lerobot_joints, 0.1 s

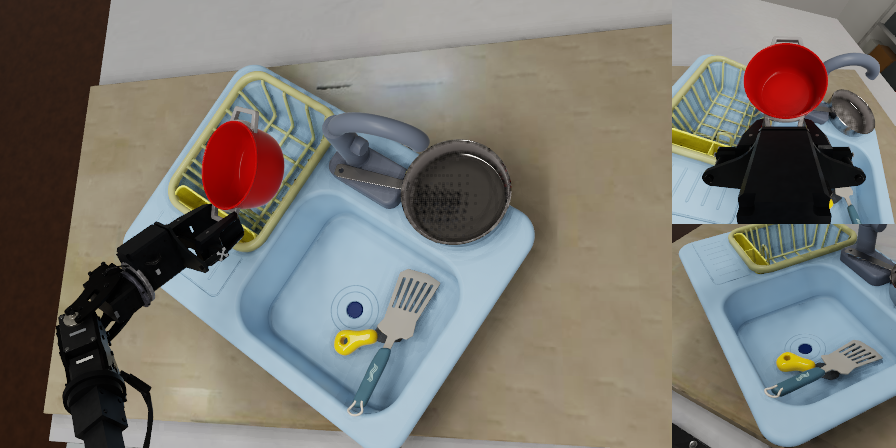R joints 41 -6 30 -65 64 79, 309 87 181, 70 -48 -53, -32 -88 37, 39. Camera 150 -249 799, 24 32 -92, 8 -95 -31
{"j1.pos": 40.8, "j2.pos": -6.0, "j3.pos": 29.9, "j4.pos": -65.4, "j5.pos": 63.7, "j6.pos": 78.7, "grip.pos": 70}

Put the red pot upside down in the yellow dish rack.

{"j1.pos": 39.4, "j2.pos": 0.3, "j3.pos": 24.5, "j4.pos": -71.1, "j5.pos": 62.6, "j6.pos": 73.8, "grip.pos": 0}
